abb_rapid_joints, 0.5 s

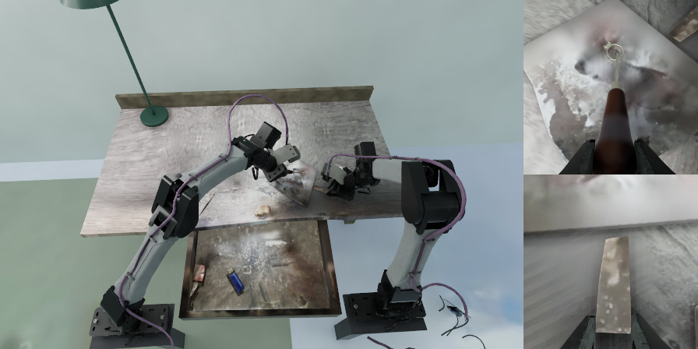R joints 0 112 63 -25 -28 -61, 382 -270 18, 23 47 -85, 90 -43 1, 20. L joints -42 146 132 -44 14 23, 430 -97 81, 22 -53 -82, -93 -36 -2, 21. Camera -135 1 884, 57 -3 -82, -5 -100 0
T_ROB_R: MoveAbsJ [0.0,112.1,62.5,-25.3,-28.3,-60.8], vmax, fine, tool0;
T_ROB_R: g_MoveTo 19.9;
T_ROB_L: MoveAbsJ [-42.5,146.2,132.3,-43.6,14.0,22.9], vmax, fine, tool0;
T_ROB_L: g_MoveTo 21.3;

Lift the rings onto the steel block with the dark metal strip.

T_ROB_R: MoveAbsJ [0.5,113.2,62.7,-23.6,-28.2,-60.8], vmax, fine, tool0;
T_ROB_R: g_MoveTo 0.0;
T_ROB_L: MoveAbsJ [-42.3,147.3,132.2,-41.4,14.4,22.8], vmax, fine, tool0;
T_ROB_L: g_MoveTo 0.0;
